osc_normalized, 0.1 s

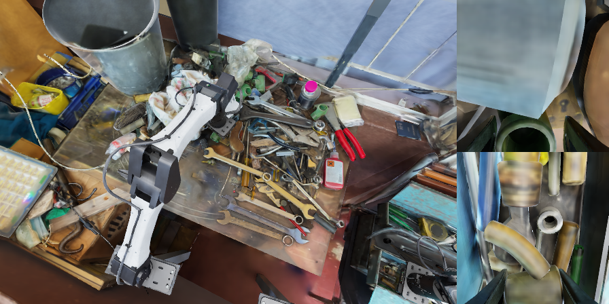R 191 -568 -71, 0 -11 -99, -99 16 -2, 39. L 498 135 47, 12 -3 -99, -38 -92 -2, 53. Camera 154 0 753, 36 11 -93, 28 -96 -1

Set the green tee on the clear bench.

[0.001, -0.001, 0.003, -0.001, -0.005, 0.000, 1.00, 0.000, 0.001, 0.002, 0.000, 0.000, 0.000, -0.06]
